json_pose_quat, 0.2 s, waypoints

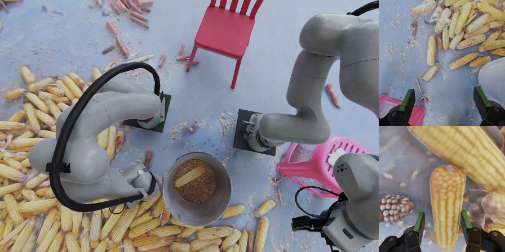R 452 -323 23, 24 0 -97, 97 9 24, 59. L 348 386 503, 45 -1 -89, 0 -100 1, 91. Camera 212 -40 1145, -20 -4 -98, -21 98 0
{"right": {"position": [0.452, -0.323, 0.023], "rotation": [0.090, 0.671, 0.731, 0.082], "gripper": 0.059}, "left": {"position": [0.348, 0.386, 0.503], "rotation": [0.007, 0.972, 0.002, 0.233], "gripper": 0.091}}

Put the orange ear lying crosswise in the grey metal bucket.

{"right": {"position": [0.458, -0.317, 0.012], "rotation": [0.086, 0.678, 0.724, 0.094]}}
